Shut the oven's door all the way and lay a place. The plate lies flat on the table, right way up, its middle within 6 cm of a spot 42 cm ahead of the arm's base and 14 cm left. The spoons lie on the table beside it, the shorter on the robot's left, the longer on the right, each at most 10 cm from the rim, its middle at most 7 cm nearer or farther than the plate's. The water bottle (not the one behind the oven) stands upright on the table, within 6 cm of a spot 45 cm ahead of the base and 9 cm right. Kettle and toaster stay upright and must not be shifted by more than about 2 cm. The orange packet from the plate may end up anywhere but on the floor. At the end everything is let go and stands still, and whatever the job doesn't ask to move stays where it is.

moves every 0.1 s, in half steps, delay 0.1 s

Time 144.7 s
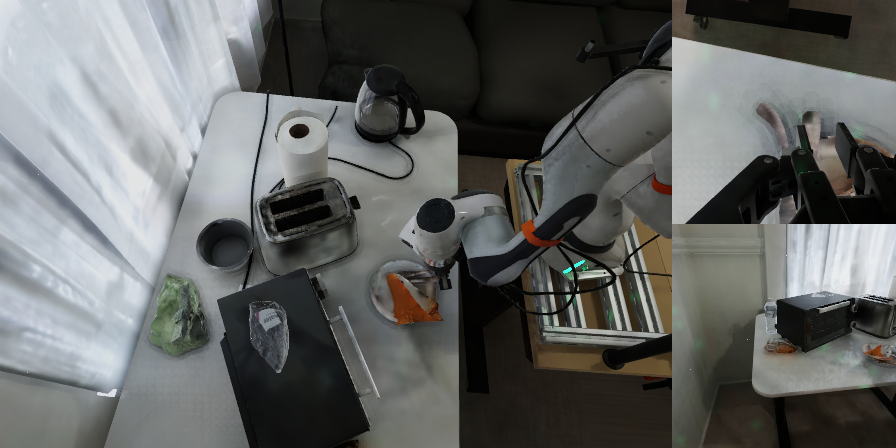C563 R570762345527596503509501400024e629609358

hold
R508514502
R516528502
R520542503
R520552503
R515556500
R510556494495500505500
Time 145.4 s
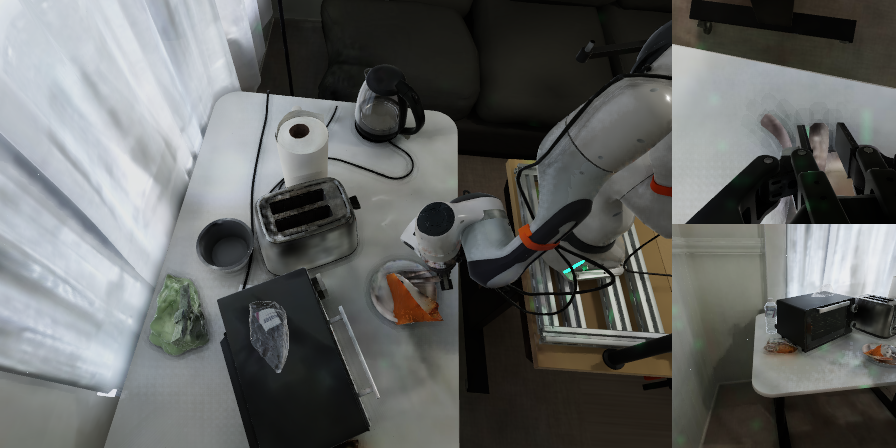C563 R572766346528596505509502400024e627610357

R505552491495500505500
R501550490493500504500
R500536492493500504500
R498524491493498504500
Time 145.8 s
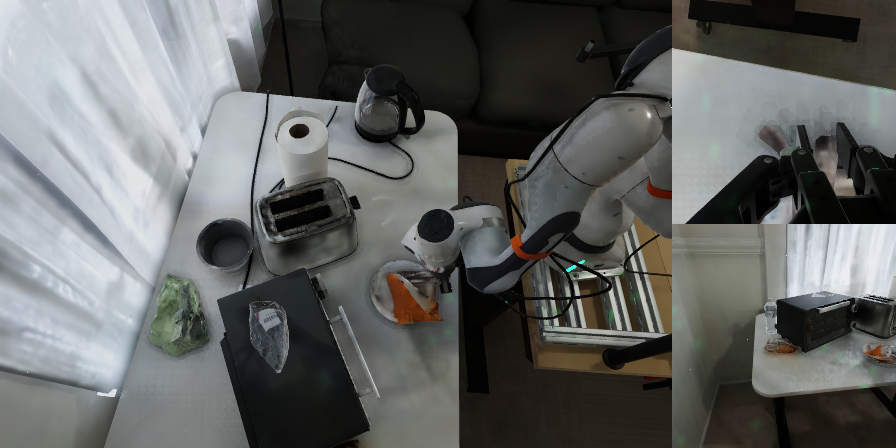C563 R573772346528596505509503400024e623612354

R496514493493498504500
R494506492493498504500
R494504492493500504476
R494504492493500504476
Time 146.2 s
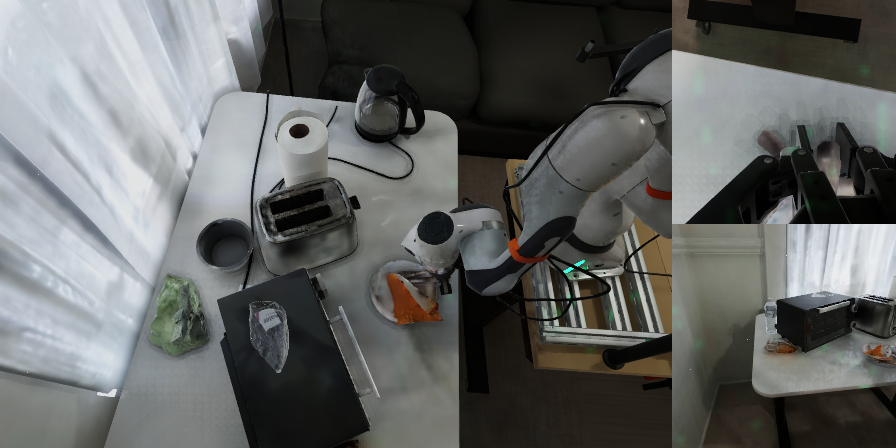C563 R574774346528596505509503400023e621613353

R495504495495500503479
R498504499497500503488
R502504501498500501493
R504504501499500502493
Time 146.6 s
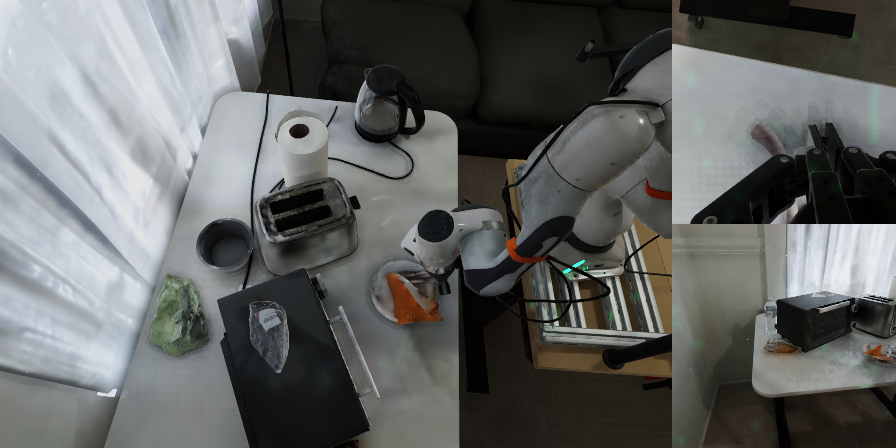C563 R573774345526596503509500400007e621613353

R504504501500500500493
R504502501
R504502501
R504502501
R504502501
R514490502
R524478503
R527452501
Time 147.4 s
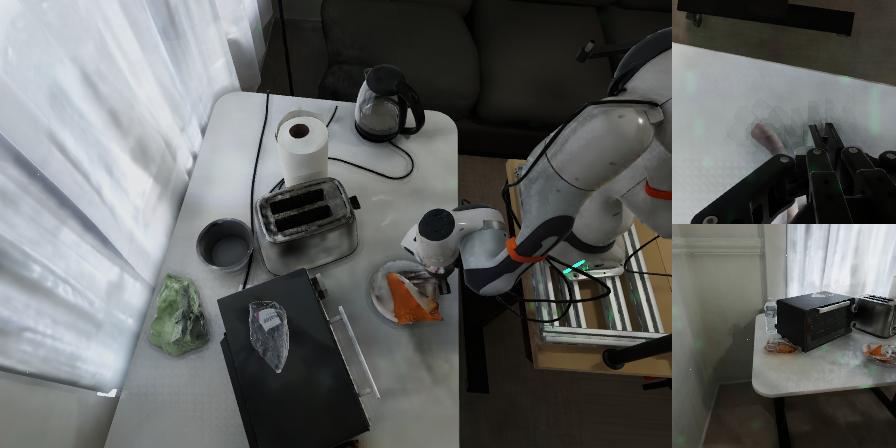C563 R573774345526597502509500400007e621613353

R528426497
R522394494
R519370491
R517376492
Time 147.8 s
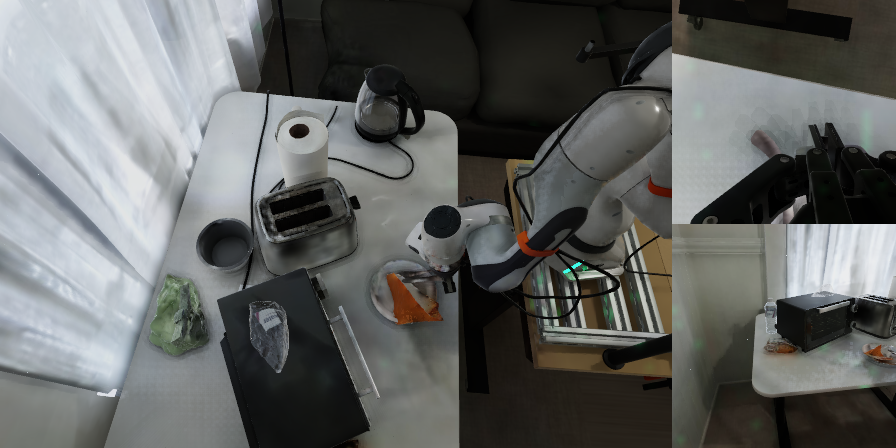C563 R575768345526596502510499401007e627610356

R518390497
R520424501
R519452505
R518472509505502497493
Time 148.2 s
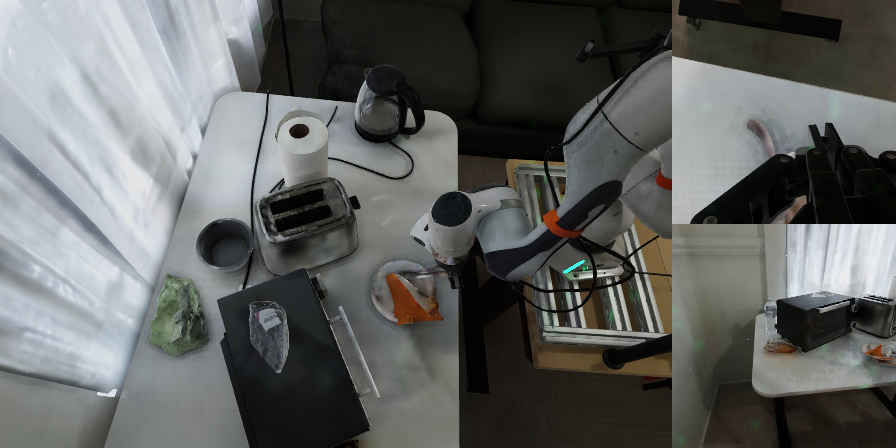C563 R575756343525597500510498401007e638606363

R516482511507502498493
R511484511507502498493
R509482511507502498493
R507482506
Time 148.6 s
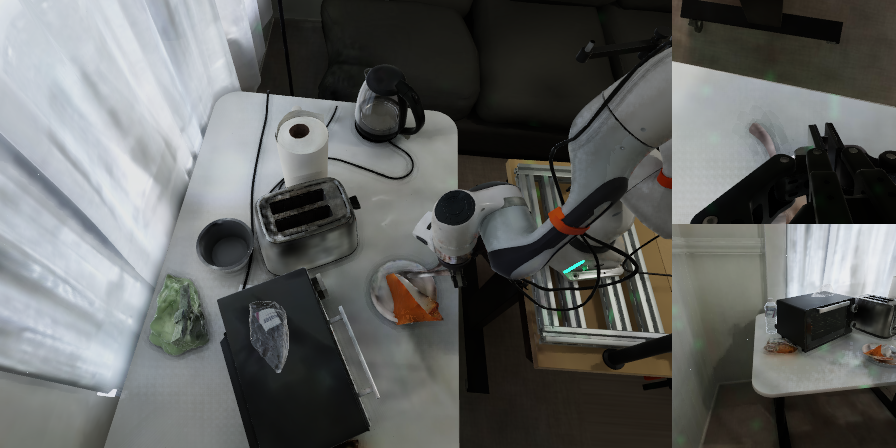C563 R576755343526597501510499401007e640606364

R504484501
R502490499
R501496498
hold
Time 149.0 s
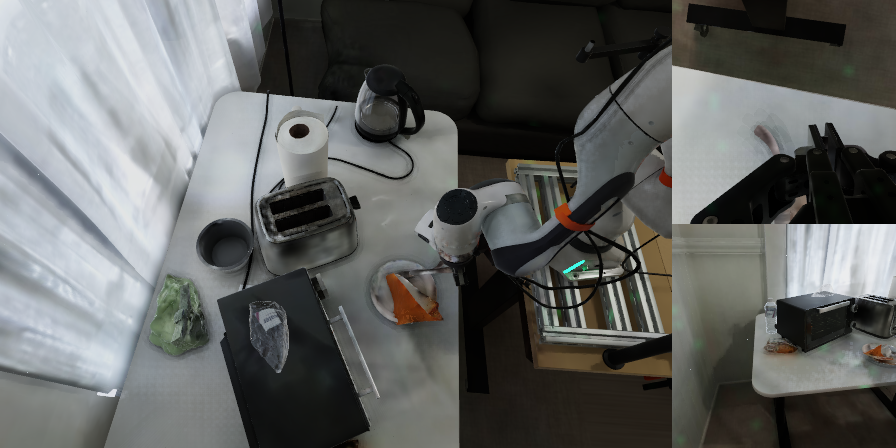C563 R577752344526597503509500400007e642605365

R502504501
R499504502
R499504502
hold
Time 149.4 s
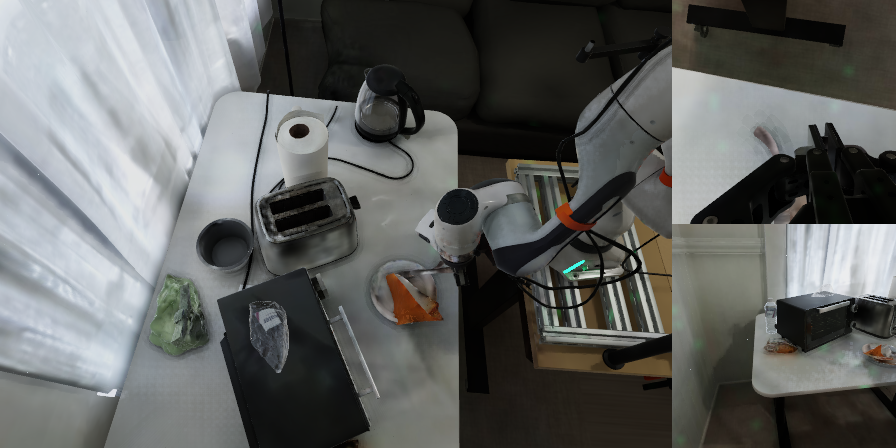C563 R577752344526596503509500400007e642605365

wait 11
R496500499
R496500499
R489500478499502502493
R482500460499504504493
R474500430499506504493
R470500407498510506493
R472502399499512504493
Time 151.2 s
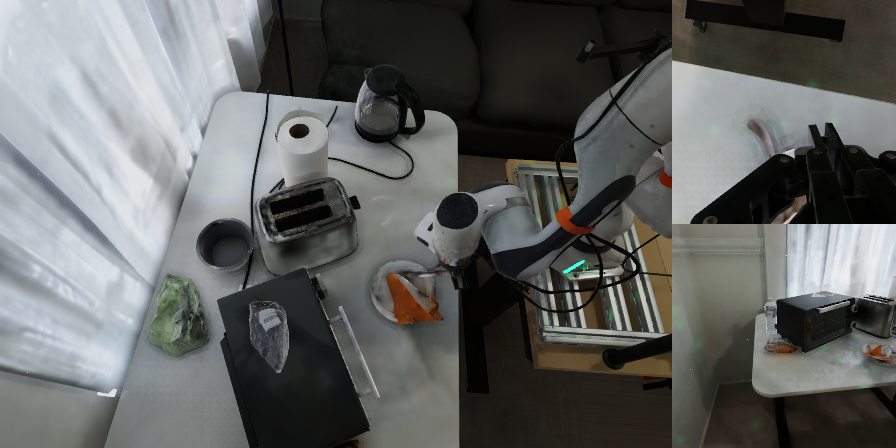C563 R575752340524597503509501400007e641605364

R473504395499514504493
R471506394499514504493
R470506392499514504493
R477506419498512501493
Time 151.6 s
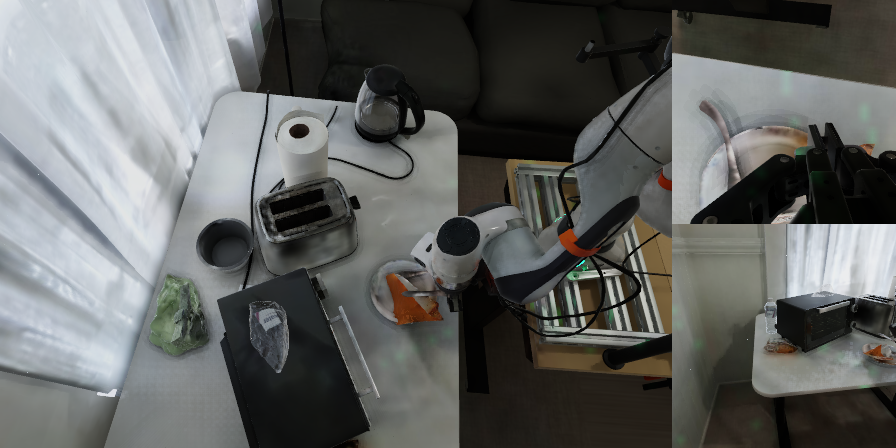C563 R570752327521598503505502400007e638606359

R477506417498512501493
R476504413497514503493
R472502399497514503493
R482502416497512503493
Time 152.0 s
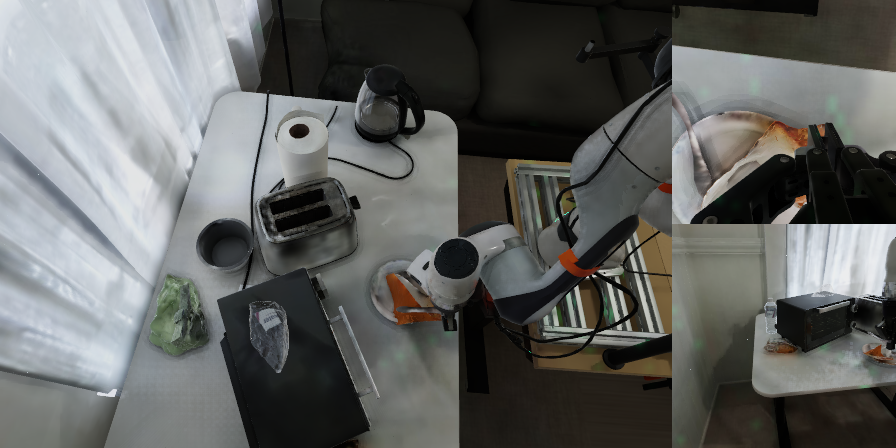C563 R566752317519598502501502400007e634608355

R480518414498512501493
R480532416498512501493
R477542411498514501493
R482564424496512501493
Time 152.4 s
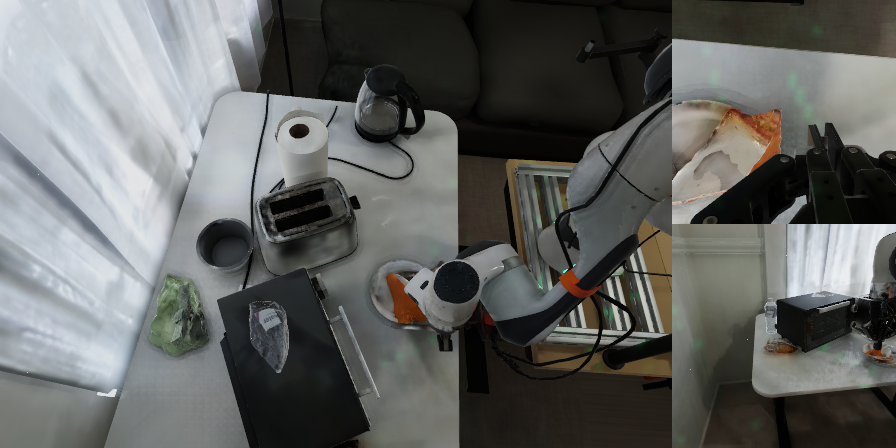C563 R563753306516599501498502400007e630610350

R487578442496510499493
R492582461496508499493
R495568472499506498493
R499556475497506497493
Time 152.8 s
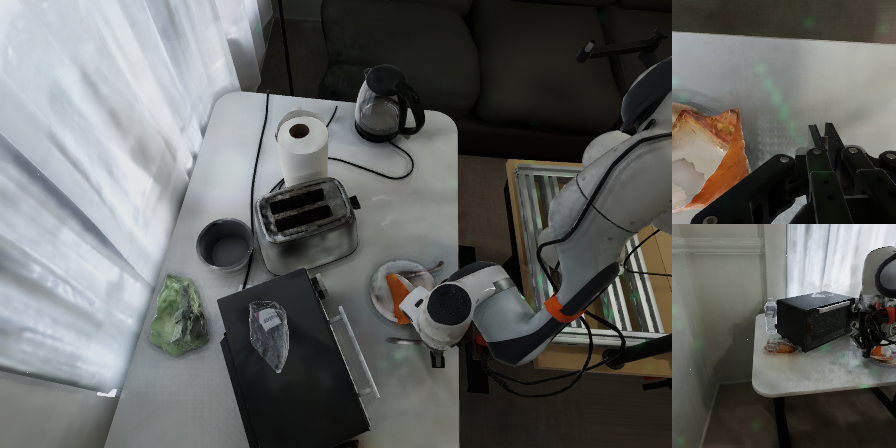C563 R561763301515599501495502400007e624615343

R499544475497504497493
R501536475494504498493
R502530478494504498493
R501522480494504498493
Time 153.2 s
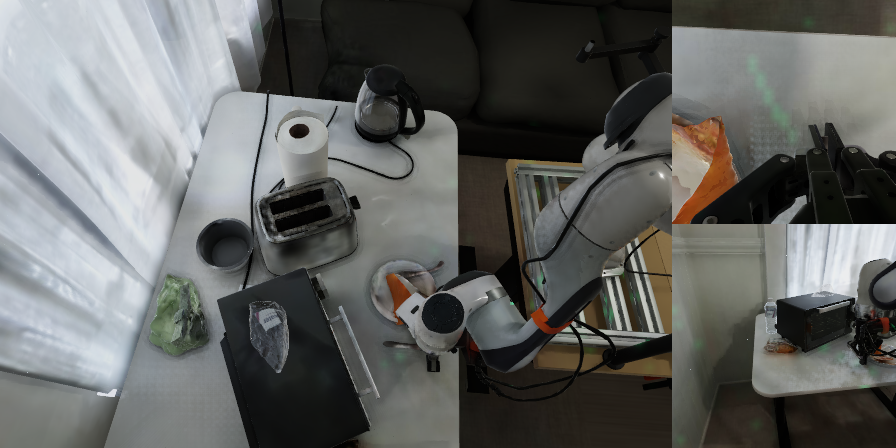C563 R560770300515599501494502400007e619619339

R503520482
R503518482
R503520482
R502522484
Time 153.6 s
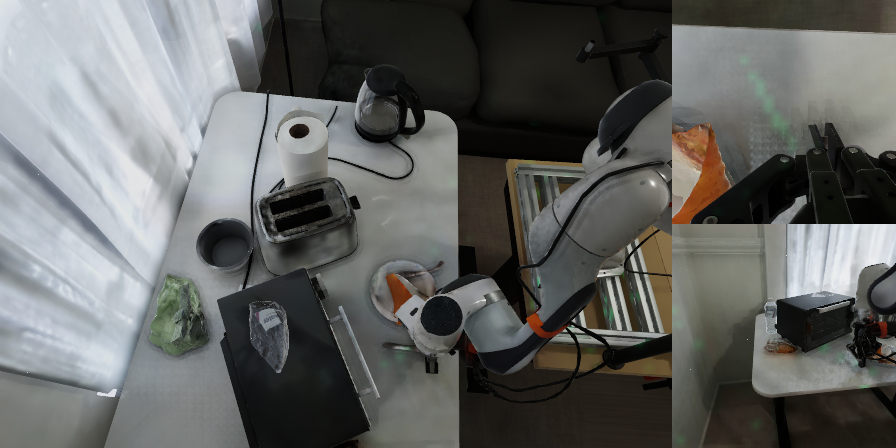C563 R560773299515599501494502400007e617620337

R502518484
R504512485
R504506485
R504502485494500498493
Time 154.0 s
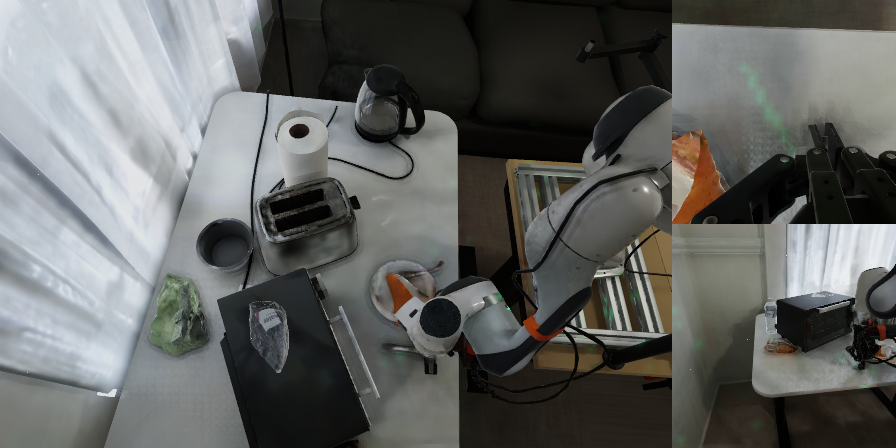C563 R560776299515599502493503400007e616622336

R502500484494500498493
R502500484494500498517
R503500488494500498517
R502500494496500499516
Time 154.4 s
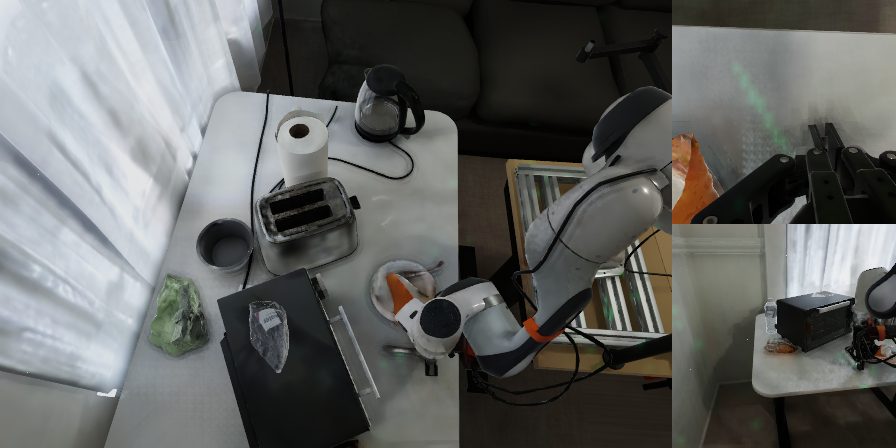C563 R560776298515599500493501400012e616622336

R501502498499500498508
hold
hold
hold
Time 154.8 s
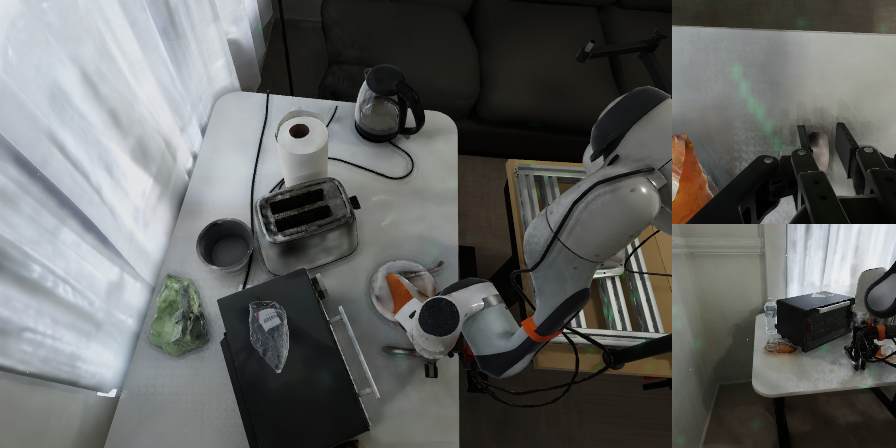C563 R560776297516599499493500400024e616622336

hold
hold
hold
hold
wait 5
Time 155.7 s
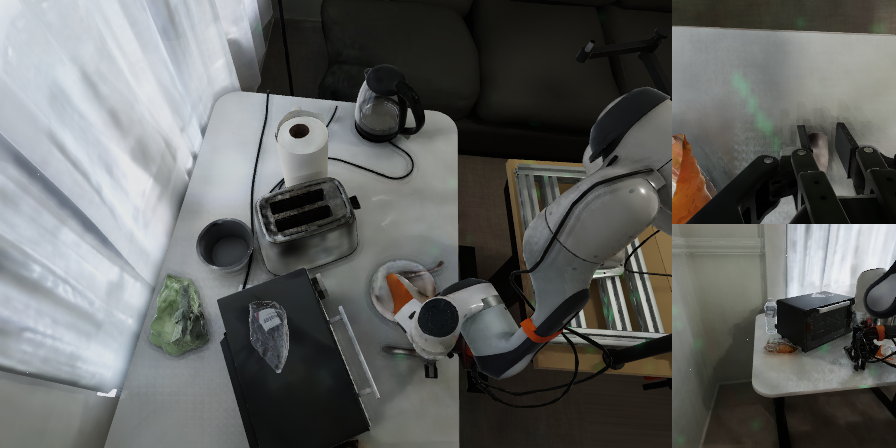C563 R560776297516599499493500400024e615622336

R504478501
R506458500
R515420500
R525388501
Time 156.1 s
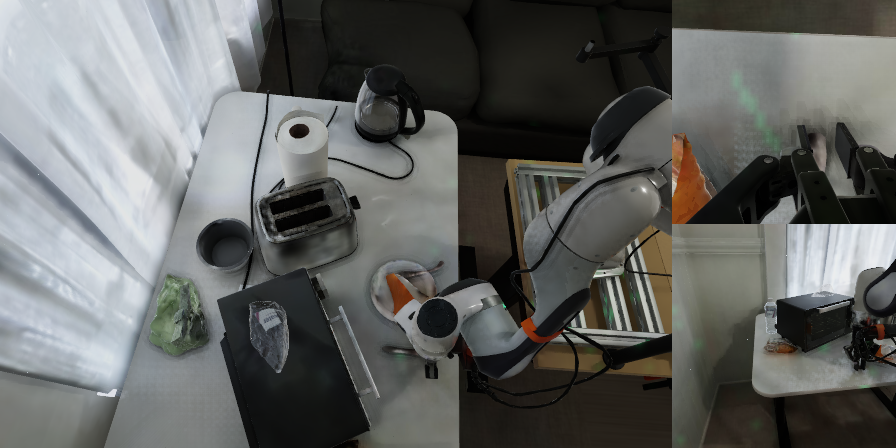C563 R561775297517598499494500400024e617621337

R536366520
R546356542
R545392577505502505500
R540432602505504505500
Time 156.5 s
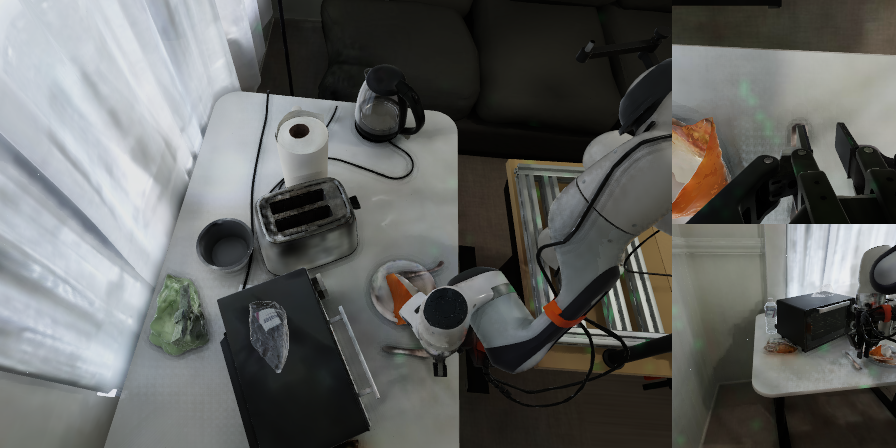C563 R563759297519598497494498400024e625614344

R533468615505504505500
R527492620505502504500
R519500619503498505500
R514500616503498505500
